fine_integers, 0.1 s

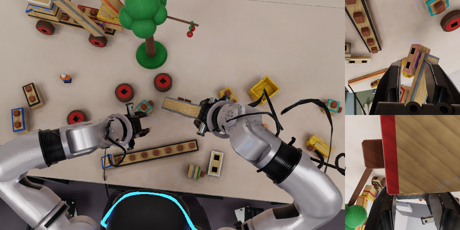R 284 -75 198, 31 33 -89, -94 25 -23, 31. L 271 51 122, 37 -43 -82, 92 30 26, 26. Camera 75 -31 917, 27 2 -96, 9 -100 0
28424,-7484,19785,-16775,20801,927,3142,27053,5135,12230,15630,20010,-1550,2602

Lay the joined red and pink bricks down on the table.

30705,-9027,20745,-15079,21733,2651,0,27054,5257,12434,13913,20620,-3679,2562
